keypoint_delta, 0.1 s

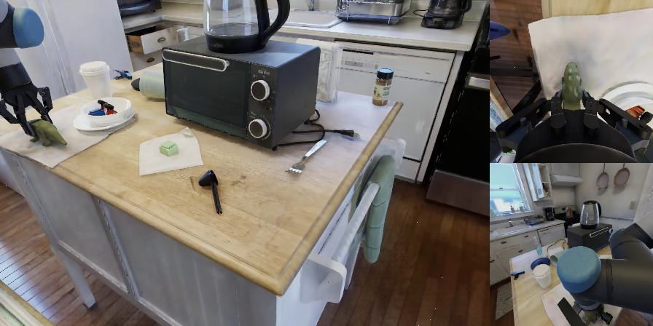R -556 367 764, 22 97 -13, 50 0 87, 39. Camera 411, -2 55 84, 100 4 0

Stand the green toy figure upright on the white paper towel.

R500503499520500534481500466
